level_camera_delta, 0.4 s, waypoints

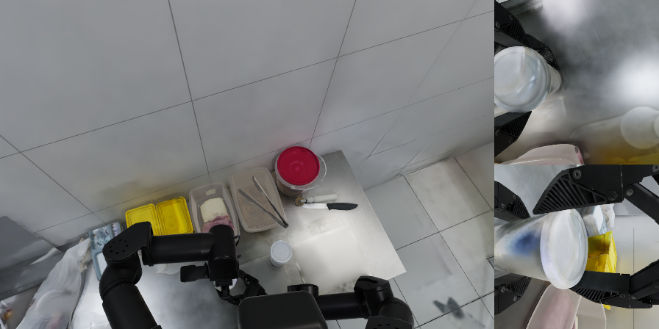R -84 1323 180, -84 34 43, 45 0 89, 68. L -69 1259 173, -1 100 0, -10 0 100, 84. Camera 1370, 1 89 45, 100 -1 0

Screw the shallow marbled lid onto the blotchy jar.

R502502500500500500535 L501481500500501500519
